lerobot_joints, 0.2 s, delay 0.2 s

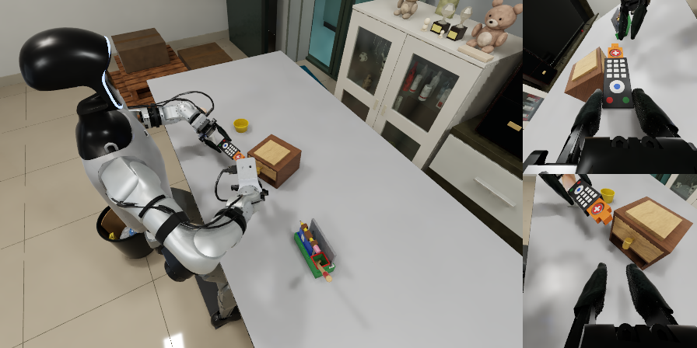R joints -30 -67 58 -14 50 11 20, 283 -62 84, 37 76 -53, 92 -38 10, 25. L joints -1 45 -9 3 -6 -20 -54, 273 115 97, 40 -84 -37, -86 -20 -48, 38. Camera 63 -555 719, 31 59 -74, 89 -46 0
{"right_j1.pos": -29.7, "right_j2.pos": -67.2, "right_j3.pos": 57.8, "right_j4.pos": -13.8, "right_j5.pos": 49.6, "right_j6.pos": 11.1, "right_j7.pos": 20.3, "right_grip.pos": 32, "left_j1.pos": -0.9, "left_j2.pos": 44.8, "left_j3.pos": -9.5, "left_j4.pos": 2.7, "left_j5.pos": -6.0, "left_j6.pos": -20.3, "left_j7.pos": -53.7, "left_grip.pos": 48}

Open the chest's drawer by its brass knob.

{"right_j1.pos": -13.3, "right_j2.pos": -53.1, "right_j3.pos": 57.2, "right_j4.pos": -15.9, "right_j5.pos": 45.7, "right_j6.pos": -1.1, "right_j7.pos": -12.6, "right_grip.pos": 34, "left_j1.pos": 0.9, "left_j2.pos": 59.6, "left_j3.pos": 1.1, "left_j4.pos": -9.9, "left_j5.pos": 7.2, "left_j6.pos": -5.1, "left_j7.pos": -47.4, "left_grip.pos": 0}
